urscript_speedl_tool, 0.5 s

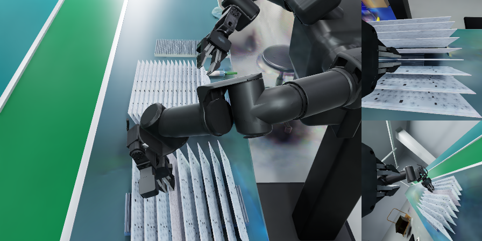R 80 596 896, -36 30 -88, 81 56 -15, 29. L -37 864 647, 36 93 3, -93 36 -8, 16. Camera 983, 0 67 74, 100 0 0

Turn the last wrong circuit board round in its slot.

speedl(in_tool([0.000, 0.000, 0.000, 0.00, 0.00, 0.00]), a=5) # right
rq_move(183) # right
speedl(in_tool([-0.001, -0.004, 0.022, 0.01, -0.01, -0.01]), a=5) # left
rq_move(236) # left
